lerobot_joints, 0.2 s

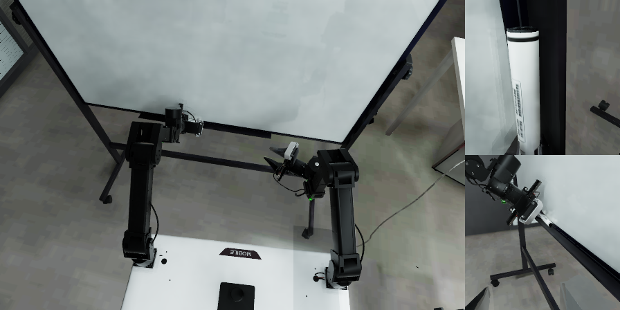R joints 9 150 59 96 -56 5, 437 -80 8, 39 92 2, 92 -39 -2, 45. L joints 1 143 87 17 0 97, 608 306 -54, 77 0 -64, -63 11 -77, 14. Camera -159 25 980, 51 3 -86, 10 -99 2
{"right_j1.pos": 9.3, "right_j2.pos": 150.1, "right_j3.pos": 59.3, "right_j4.pos": 96.0, "right_j5.pos": -56.2, "right_j6.pos": 5.4, "right_grip.pos": 52, "left_j1.pos": 0.9, "left_j2.pos": 143.2, "left_j3.pos": 87.5, "left_j4.pos": 17.4, "left_j5.pos": 0.3, "left_j6.pos": 97.2, "left_grip.pos": 17}

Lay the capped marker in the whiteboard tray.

{"right_j1.pos": 9.3, "right_j2.pos": 150.1, "right_j3.pos": 59.3, "right_j4.pos": 96.0, "right_j5.pos": -56.2, "right_j6.pos": 5.4, "right_grip.pos": 53, "left_j1.pos": 0.7, "left_j2.pos": 143.4, "left_j3.pos": 87.6, "left_j4.pos": 17.6, "left_j5.pos": 0.0, "left_j6.pos": 97.4, "left_grip.pos": 34}
